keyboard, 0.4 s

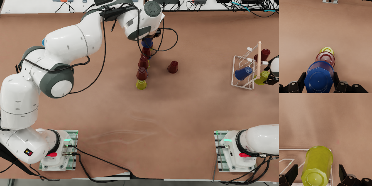R 719 906 416, 7 100 2, -27 3 -96, 82. L 32 848 648, -3 94 34, 99 0 10, 58. Camera 1048, -2 94 33, 100 2 0

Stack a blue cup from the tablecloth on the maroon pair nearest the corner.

R> d1 L> s1 x40
